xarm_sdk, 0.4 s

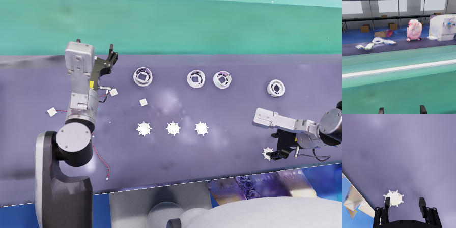R 208 -273 35, 0 0 -100, 89 -47 1, 55. L 465 234 147, 95 -14 -27, -15 -99 -2, 69. Camera 158 191 707, 23 -22 -95, -10 -98 20
right.set_servo_cartesian([207.8, -272.9, 34.9, 179.7, 0.0, 62.3])
right.set_gripper_position(670)
left.set_servo_cartesian([465.3, 234.3, 146.8, -175.6, -74.3, -12.7])
left.set_gripper_position(850)

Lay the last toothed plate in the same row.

right.set_servo_cartesian([183.3, -271.1, 15.3, 180.3, 0.2, 62.1])
right.set_gripper_position(680)
